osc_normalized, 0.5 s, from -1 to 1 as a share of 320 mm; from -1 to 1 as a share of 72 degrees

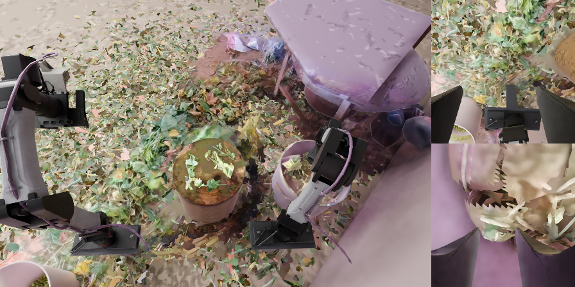R 297 -507 272, -2 -32 -95, -59 77 -24, 41. L 274 360 602, 50 2 -87, 2 -100 -1, 87. Camera -162 -48 1218, 50 -3 -86, -3 -100 2

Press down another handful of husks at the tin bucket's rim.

[-0.049, 0.188, 0.105, 0.144, -0.004, 0.133, -0.99, 0.000, 0.000, 0.000, 0.000, 0.000, 0.000, -1.00]
